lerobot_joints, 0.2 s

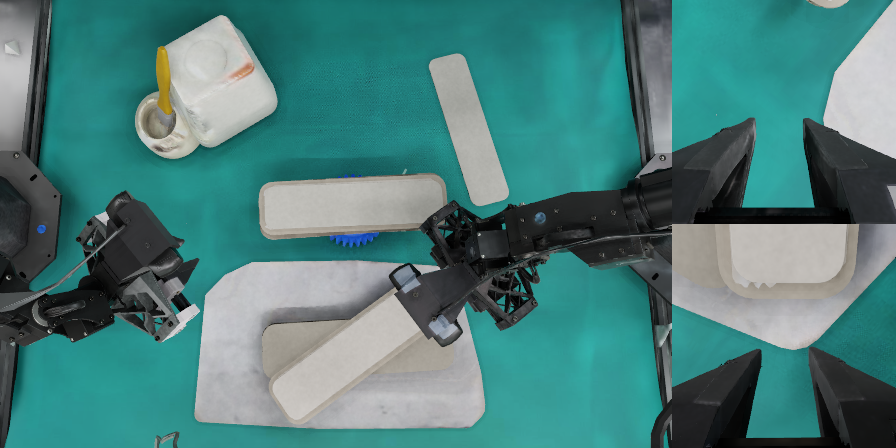R joints 9 3 37 7 40 -33, -68 -148 55, -10 13 -99, 80 60 0, 25. L joints -34 -8 51 50 50 -108, -47 189 100, 42 -44 -79, -76 -65 -4, 24. Camera -153 3 811, 20 0 -98, 1 -100 0
{"right_j1.pos": 8.5, "right_j2.pos": 3.3, "right_j3.pos": 37.4, "right_j4.pos": 7.3, "right_j5.pos": 39.8, "right_j6.pos": -32.6, "right_grip.pos": 36, "left_j1.pos": -34.4, "left_j2.pos": -8.5, "left_j3.pos": 51.3, "left_j4.pos": 50.1, "left_j5.pos": 50.3, "left_j6.pos": -108.3, "left_grip.pos": 35}

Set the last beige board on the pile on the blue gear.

{"right_j1.pos": 8.6, "right_j2.pos": 5.2, "right_j3.pos": 37.0, "right_j4.pos": 7.9, "right_j5.pos": 38.7, "right_j6.pos": -33.0, "right_grip.pos": 35, "left_j1.pos": -36.1, "left_j2.pos": -4.6, "left_j3.pos": 45.9, "left_j4.pos": 45.1, "left_j5.pos": 49.8, "left_j6.pos": -105.5, "left_grip.pos": 34}
